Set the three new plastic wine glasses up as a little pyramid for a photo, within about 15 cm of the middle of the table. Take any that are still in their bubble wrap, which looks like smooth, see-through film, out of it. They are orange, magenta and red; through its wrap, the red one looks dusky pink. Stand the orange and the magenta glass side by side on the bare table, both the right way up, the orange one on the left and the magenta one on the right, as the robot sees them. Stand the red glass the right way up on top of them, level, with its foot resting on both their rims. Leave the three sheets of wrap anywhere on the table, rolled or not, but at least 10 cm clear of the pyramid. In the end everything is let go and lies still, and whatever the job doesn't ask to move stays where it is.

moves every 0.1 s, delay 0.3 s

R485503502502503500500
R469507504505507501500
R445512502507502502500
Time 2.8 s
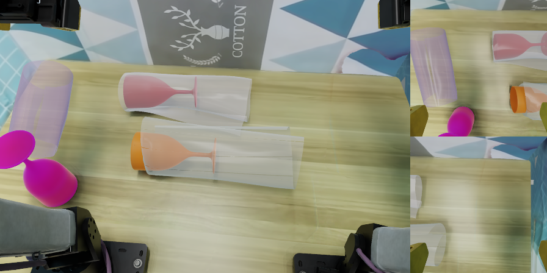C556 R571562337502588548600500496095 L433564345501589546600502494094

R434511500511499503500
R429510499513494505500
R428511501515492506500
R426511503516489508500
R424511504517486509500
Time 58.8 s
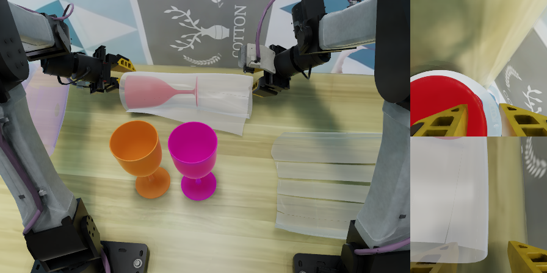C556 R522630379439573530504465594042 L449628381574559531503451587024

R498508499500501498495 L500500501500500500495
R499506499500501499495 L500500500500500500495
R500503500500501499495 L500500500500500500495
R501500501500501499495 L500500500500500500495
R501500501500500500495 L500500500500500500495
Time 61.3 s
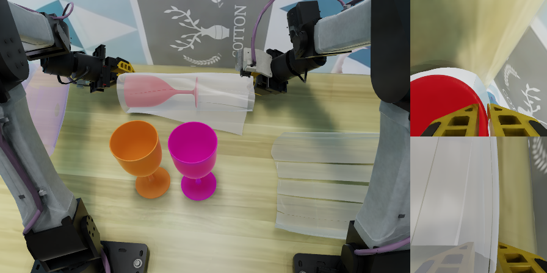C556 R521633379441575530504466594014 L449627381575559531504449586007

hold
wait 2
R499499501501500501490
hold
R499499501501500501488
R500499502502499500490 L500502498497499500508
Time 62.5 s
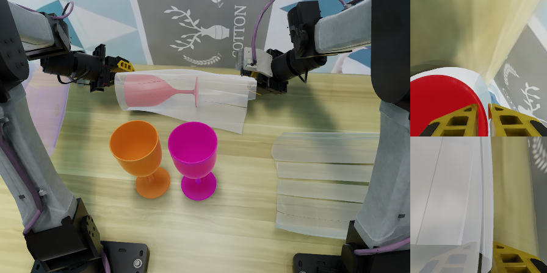C556 R521633378440575529505468594010 L449627381575558532505448585008

R516498501503498499491 L500502498
R520498500503498499491 L500502498
R523497501503499499491 L499502498
R522497501503499498491 L497503497
R521498503503500498491 L495503498
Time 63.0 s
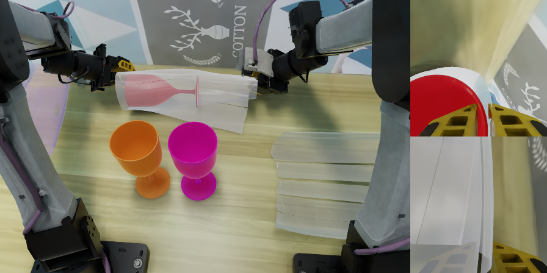C556 R522632378439574528505468595010 L451626382575559531505448585008

R522497504503500498491 L494503498
R525497505503501497491 L493503498
R527497506504502497491 L492502499
R529497508504502496491 L491502499
R527497509504503496492 L490503500499497500508
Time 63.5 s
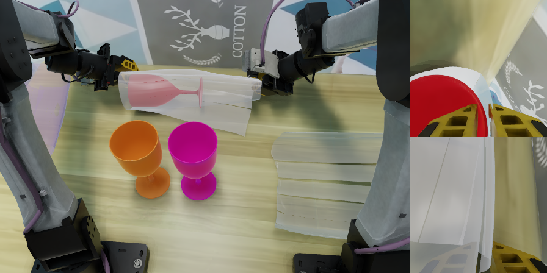C556 R524632376437573526503469595009 L452627381576559529506449586009

R526497510505503496492 L489502500500497500500
R525497511505504495492 L488503500500497500500
R525497511505504495492 L488503500500497501500
R525498511505504495492 L488503500500497501500
R525498512505504495492 L488503500500497501500
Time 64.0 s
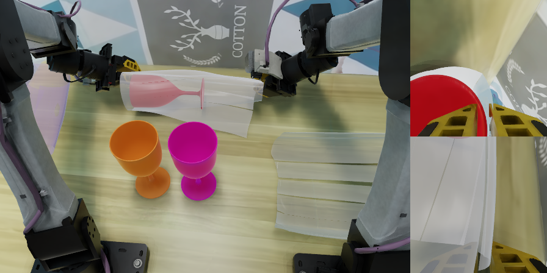C556 R524632375436573524501469595009 L453626381576558529507449586009

R525498512505504495492 L488503500500497501500
R525498512505505495492 L488503500500497501500
R525498512505505495492 L488503500500497501500
R525498512505505495492 L488503500500497501509
R525498512505505495492 L488503500500497501500
R525498512505505495492 L488503500500497501500
R525498512504505495492 L488503501500497501500
R525498512504505495492 L488503501500497501500
R525498512504505495492 L488503501500497501500
R525498512504505495492 L488503501501497501500
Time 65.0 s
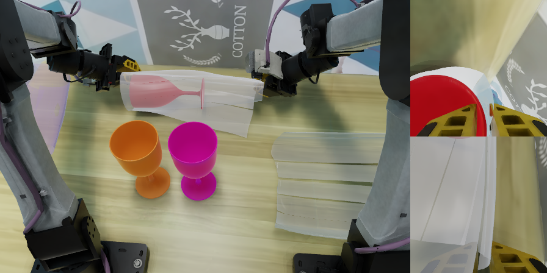C556 R525632375435572524501469595008 L453626381576558528506450586011

R525498512504505495492 L488503501501497501500
R525498512504505495492 L488503501501497501500
R525498512504505495492 L488503501501497501500
R525498512505505495492 L488503501501497501500
R525498512505505495492 L488503501501497501500
R525498512504505495492 L488503501501497501500
R525498512504505495492 L488503501501497501500
R525498512505505494492 L488503501501497501500
R521499510499505495492 L488503501500497501500
R518499508494505495492 L487503501501497501500
R514500507489505495493 L487503501501497501500
R511501504487505495493 L488503501
R509502500485505495494 L489503501
R508504494483506495494 L491503500
R508505491482506495495 L492502501503500502500
R507507487480507496495 L495502502503501501500
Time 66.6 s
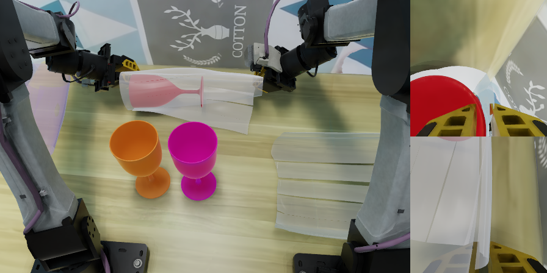C556 R523631378435574517500478597006 L452627381576559529503452588011

R506508485478507496495 L497501503504501502500
R506509484478507496495 L499500503504502502500
R507510483480508496496 L500500503504502501500
R508510482482508496496 L501500503504502501500
R509510482484508495496 L501500503503502501500
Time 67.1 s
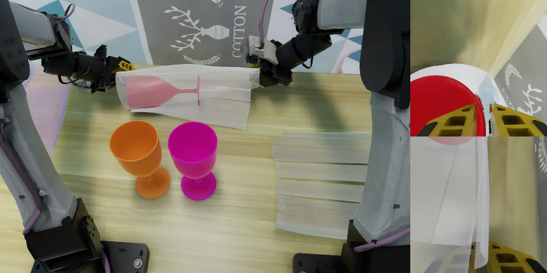C556 R522630380435575511499484599005 L450627380575559530502453588010

R509509483484507495496 L501500503503501501500
R509509483485507495496 L501500502
R509509484485507495496 L502500502
R509509485487506495496 L502500501
R508508487489505496496
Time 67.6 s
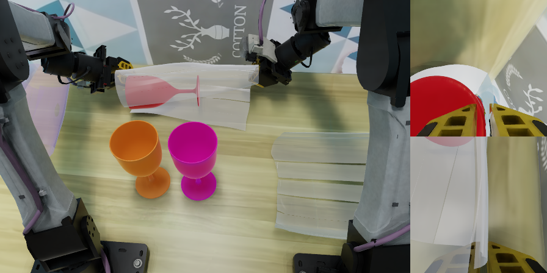C556 R522630379435576509500489599005 L450627380575559530503452587010

R508508490492503496496
R508508493494502496496 L502499500
R507507495497501496496 L501498500
R507507497498501496496 L501498500
R507507497499501496496 L501498500
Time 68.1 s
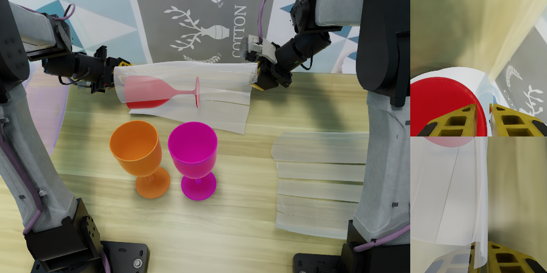C556 R522630376435576504504498600004 L450628381574560531504451587010

R507506498499500496496 L501498500
R506506498499500497496 L501498500
R506505498499500497496 L500498500
R505505499 L500498500
R505505499 L500498500
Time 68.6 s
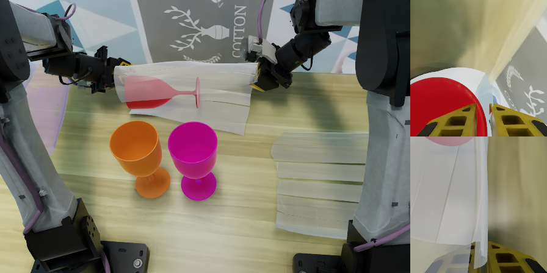C556 R522631376436577503504500600004 L450628381574560530504451587010

R505504500 L500497501
R504504500 L500498501
R504504500 L499498501
R504504500 L499498501500500499540
R504503500 L499498501500500499540
L502497501501501498538
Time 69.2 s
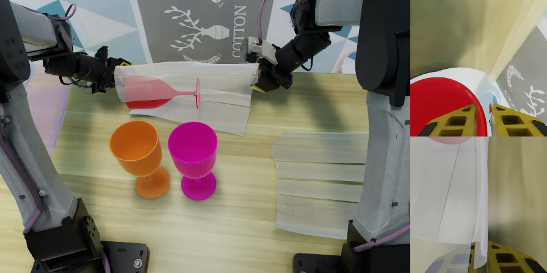C556 R522631375437577503504500600004 L450628380574560530504451587010

R494499500502498502496 L507496500500502498517
R492499500502498503496 L508496500500502497509
R492499500502498503496 L507496500500502497500
R492498500502498503496 L505496500
R493498501502498503496 L505497500
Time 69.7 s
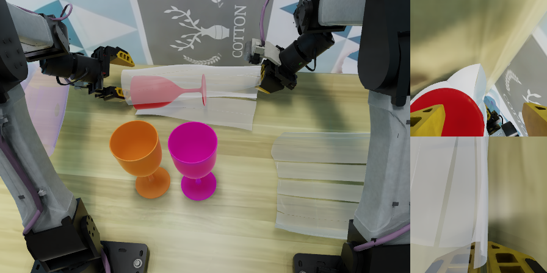C556 R526632375440580503507501600004 L448628381572561532503451587065

R494498501502499503496 L507498499504501499510
R495498501502499503496 L509499498508501499510
R496498501 L510500497512500500514
R496498501 L510496497514499500510
R496498501 L508491502517499501515
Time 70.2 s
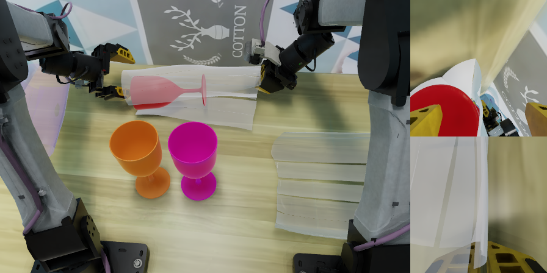C556 R526632375440580503507501600004 L450629380574559532504448586077

R496498501 L507488505518499501510
R496498501 L504492507515499501505
R496498501 L502497506510499501500
R496498501 L501499505507499501500
R496498501 L501502503505499501500
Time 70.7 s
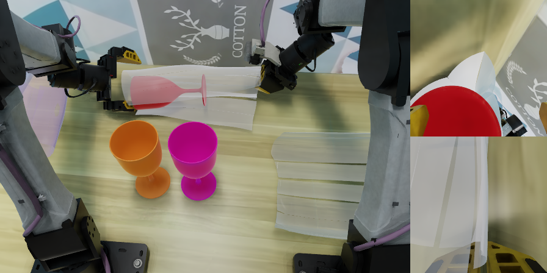C556 R526632375440580503507501600004 L453629378574554539503439579093

R496498501 L501506500503499500500
R496498501 L501506499
R496498501 L501505499
R496498501 L501505498
R496498501 L501505498
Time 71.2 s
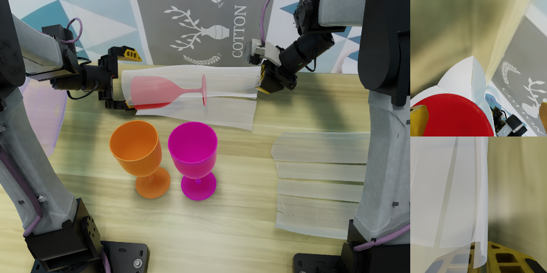C556 R526632375440580503507501600004 L453629380573552543503434575093

R496498501 L501505497
R496498501 L501505497
R496498501 L500503498
R496498501 L500504498
R496498501 L500504498
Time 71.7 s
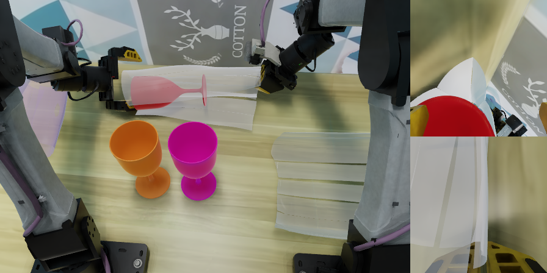C556 R526632375440580503507501600004 L453629380574551544502433575093

R496498501 L500504498
R496498501 L498499497
R496498501 L498494497
R496498501 L500492496
R496498501 L502490497
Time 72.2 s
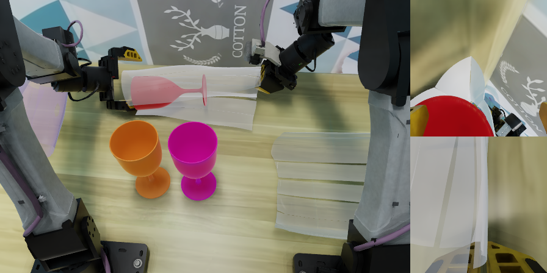C556 R526632375440580503507501600004 L453629380574551544502433574093

R496498501 L506491497
R496498501 L510492498
R496498501 L509491500
R496498501 L506494502
R496498501 L503497503
R496498501 L503499503
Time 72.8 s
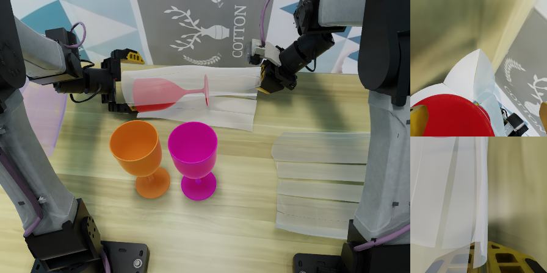C556 R526632376440580503506501600004 L456630378574552542502435576093

R496498501 L503501503
R496498501 L503505502
R496498501 L503507502
R496498501 L503507501
R496498501 L503508501501501503500
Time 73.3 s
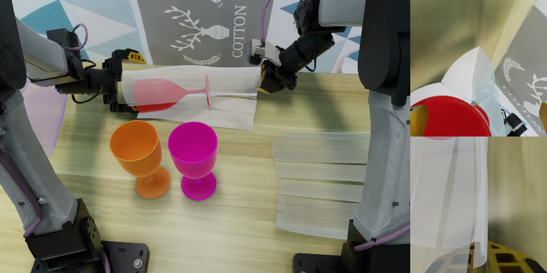C556 R526632375440580503506501600004 L456630379574551544500435576093

R496498501 L503508501500501503500
R496498501 L503508500500501503500
R496498501 L503508500500501503500
R496498501 L503508500500501503500
R496498501 L503508500500501503500
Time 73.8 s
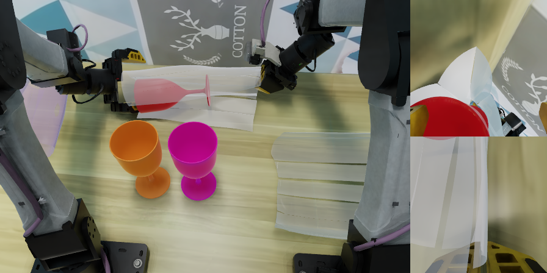C556 R526632375440580503506501600004 L456629379574550544500434575093

R496498501 L503508500500501503500
R496498501 L499499499500501503500
R496497501 L495490498500501503500
R500495501 L487484494495501503495
R504493501 L478477492491501504495
R508489500 L474472490488500504490
R511485500 L470468489487499504492
R513478499 L477474480482499505490
R514472500 L484481472476499505490
R509468501 L492487466471499505490
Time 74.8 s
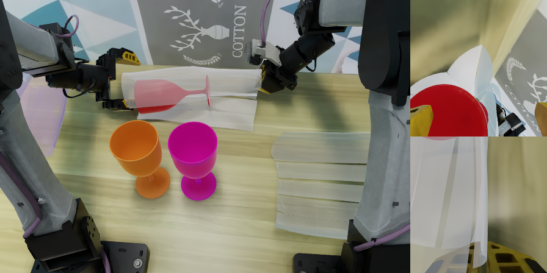C556 R527632375440580503505500600004 L449625376573558537502445584080

R502463503502500503497 L494490462469498506490
R496464503502499504497 L497495464470498506490
R494465503503500505497 L501499466471498506490
R493468503503500506497 L506504473475498505490
R493471503504500506497 L512508479479499504490
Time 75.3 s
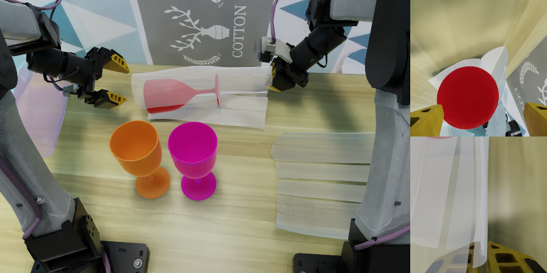C556 R532630375443582501505503600004 L447623367569570519504471596063

R493471504504500506497 L515512484483499503490
R493471505505500506497 L516514487484498502490
R493471505505500506497 L510510489488497501490
R493471505505500506497 L504506492491497501493
R493472505505500506497 L499502496495497501500
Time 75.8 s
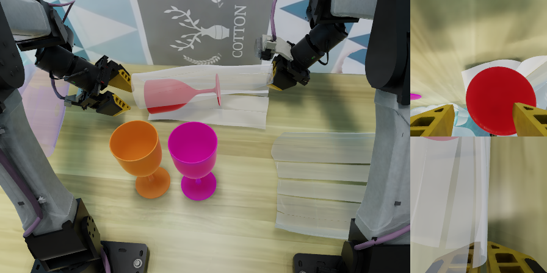C556 R532629374443582500505504600004 L452626360565576502505492600045

R493476505504500506497 L498500498496498501500
R494484503503500505497 L498499497496499501500
R496494500500500504497 L498499497496499501500
R497501498 L498499497497499500500
R499503499 L499498498
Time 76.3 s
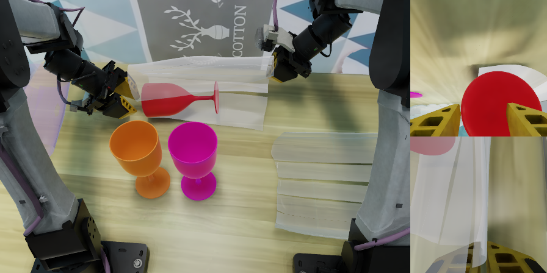C556 R531621376440580504505499600003 L453628359565576500504497600038

R501504499 L499498499
R502505500 L500498500
R502505500 L499498502
R501505500 L499498502
R501505500 L500499502
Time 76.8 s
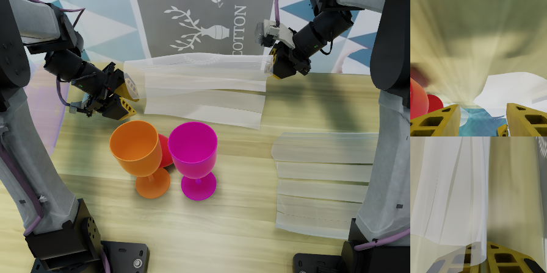C556 R530621376438578503505500600003 L453628358565576498503500600038

R501505500
R501505500
R501504500
R501504500
R501504500
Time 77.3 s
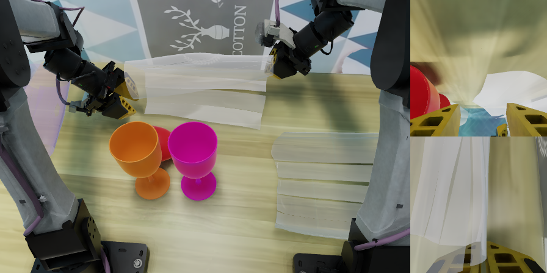C556 R530621376438578503505500600003 L453628358565576498503500600038

R501504500
R501504500
R501503500
hold
hold
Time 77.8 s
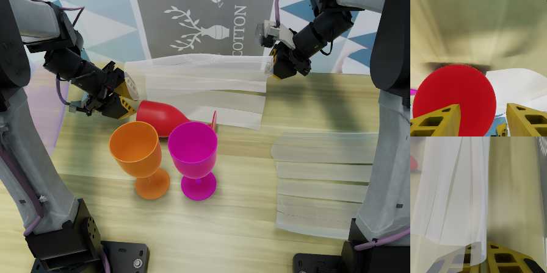C556 R530621376438579503505501600003 L453628358565576498503500600038

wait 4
R511500500502502500498
R523501500503504500498
R533502500504506500498 L499502498500500501511
R537500500505506499498 L499503495500501501511
R535495501506505499498 L499505493500501502517
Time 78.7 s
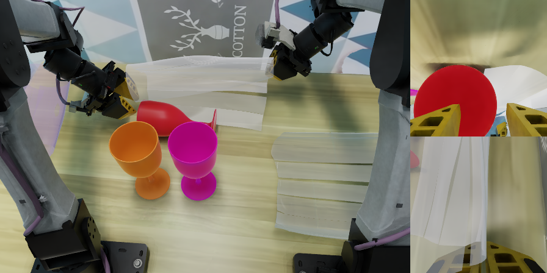C556 R532622376439579503507501600003 L453628358565576498503500600038

R532492502508504499498 L499505491500501502512
R531492501508504499498 L498505491500501503518
R528493501509504499498 L497503493501501503512
R519490501508503499498 L497500495502502503506
R514491502510501498498 L497499496503502503512
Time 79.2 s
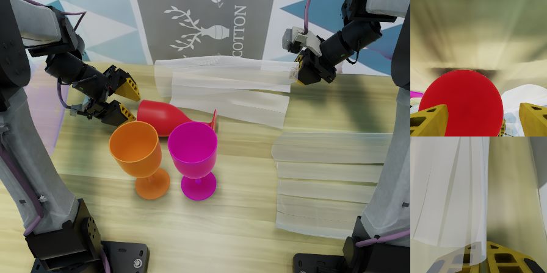C556 R549627375440579511517500599003 L453631356564577496503502600068

R511492503510501498498 L498498496503502503512
R511494503510501498498 L498498495503502503506
R508493504509500499498 L498497497503501503500
R508492504509500499498 L497496498503501503512
R506492504509500499498 L497496498503502503512
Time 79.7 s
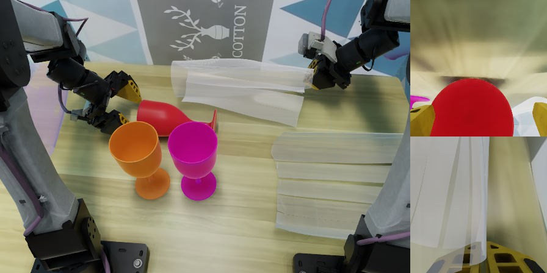C556 R555629374441579515520496598003 L453632354563577495504503600082

R505494502508501499498 L498496497503502503506
R505493503508501499498 L498496496503502502500
R506492504509501499498 L498496496503501502500
R505489505509500499498 L498496497503501502500
R503489503507500499498 L498495499503502502500
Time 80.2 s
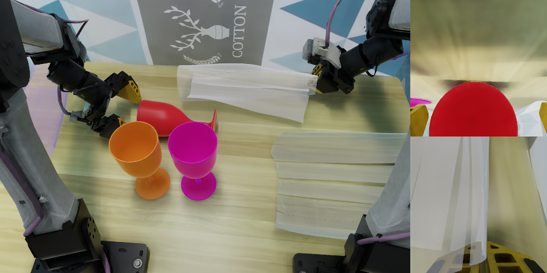C556 R557632374442579519521492598003 L453633353562578495504503600093

R502489503506500499498 L498495500503502502500
R500489502505500499498 L498494500503501502500
R500489501505500500498 L498494500503501502500
R500489501505500500498 L498495500503501502500
R500490502504500500498 L499497499
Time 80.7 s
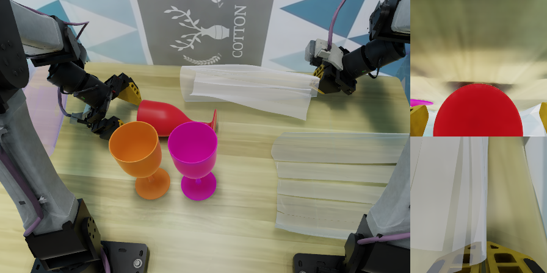C556 R559632375442579522521489597003 L453633353562578495504503600093

R500491503503500500498
R499495502 L500502498
R499498500
hold
hold
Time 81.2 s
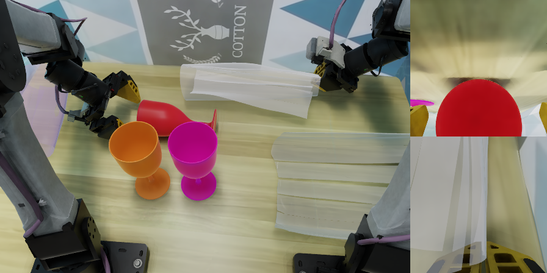C556 R559629376443578525521485597002 L452632352561579497505500600093

hold
R499499500500500501520 L509500499500503500500
R499499500500500501520 L517500497499506500500
R501500500500500500528 L521500497499508500500
R503500499500500500515 L523500496499509500500
R513497497500500500508 L517500497499506499500
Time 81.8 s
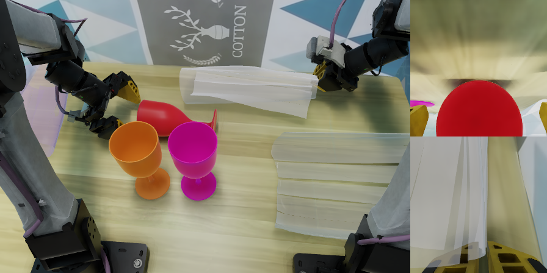C556 R559629376442578525521485597024 L454632352560580495508500600093

R523494494 L512500498499504499500
R528487492 L506500499
R528480491 L504500500
R518472488 L503500500499501500493
R509469486498498500500 L503500500499501500493
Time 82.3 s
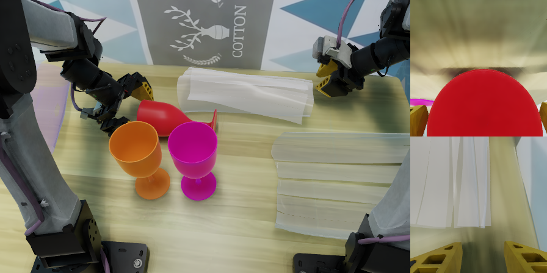C556 R565627375443578527522484596036 L460632351560580491515500599093

R504468485498498500500 L503500500
R501476489498498501500 L502500500
R502481490497498501500 L502500500499500499481
R502486491496499501500 L501500501499500500481
R502486491496499501500 L501500501499500500487
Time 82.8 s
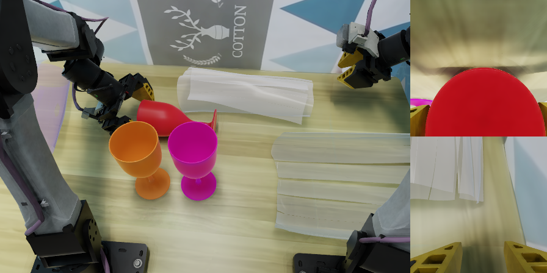C556 R571616372443578528522481596036 L460632351560580490516500599084

R501487492 L501500501499500500487
R501487493 L500500500499500499487
R501488493
R502488494
R502488494
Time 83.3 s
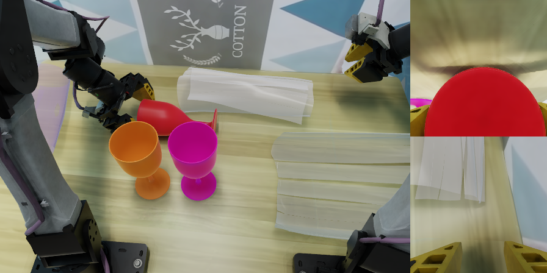C556 R572612370442578526521483596036 L460632351559580491517499599081

R502489495
R501491496
R500494497
R500496497
R500496497
